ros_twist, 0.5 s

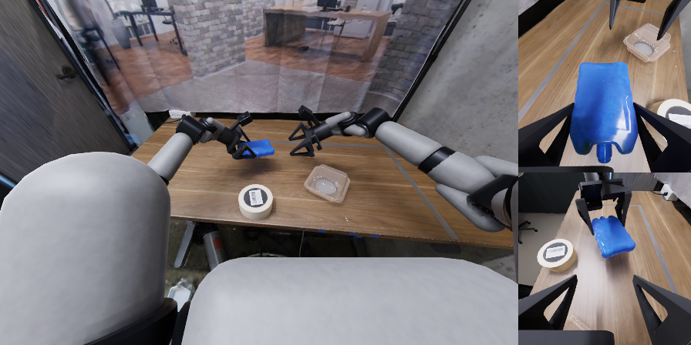R 559 -65 150, 6 82 -58, 100 -8 0, 89. L 579 91 119, 18 -75 -64, -97 -25 2, 88. Base. Camera 66 59 509, 70 0 -71, 0 -100 0

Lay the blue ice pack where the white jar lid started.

right_twist: {linear: {x: 0.000, y: 0.000, z: 0.000}, angular: {x: 0.00, y: 0.00, z: 0.00}}
right_gripper: {position: 0.090}
left_twist: {linear: {x: -0.013, y: -0.039, z: 0.010}, angular: {x: 0.01, y: -0.01, z: -0.39}}
left_gripper: {position: 0.054}
cmd_vel: {linear: {x: 0.000, y: 0.000}, angular: {z: 0.000}}
